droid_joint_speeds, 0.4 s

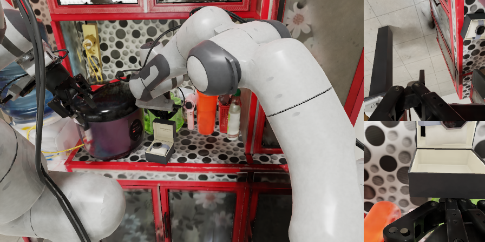R joints 42 41 -11 -86 -4 133 50, 637 131 106, 18 -7 -98, 26 96 -2, 0. L joints -2 -27 28 -142 -16 107 132, 371 321 305, 4 -49 -87, 96 -22 17, 66. Camera -317 -1 714, 84 6 -53, 5 -100 -3

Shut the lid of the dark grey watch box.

[0.18, -0.18, -0.04, -0.32, -0.05, 0.10, 0.18, 1.00, 0.00, 0.00, 0.00, 0.00, 0.00, 0.00, 0.00, 0.26]
